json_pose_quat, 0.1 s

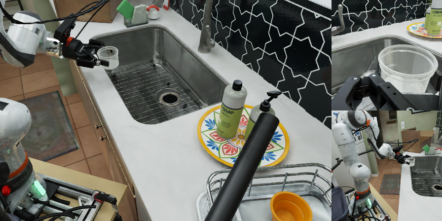R 123 442 370, 97 18 -18, 17 -98 -5, 69. Camera 592 -307 884, -24 71 -67, 95 32 0
{"arm": {"position": [0.123, 0.442, 0.370], "rotation": [0.075, -0.766, -0.051, -0.636], "gripper": 0.069}}

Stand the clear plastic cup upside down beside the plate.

{"arm": {"position": [0.138, 0.431, 0.375], "rotation": [0.124, -0.743, 0.046, -0.656], "gripper": 0.028}}
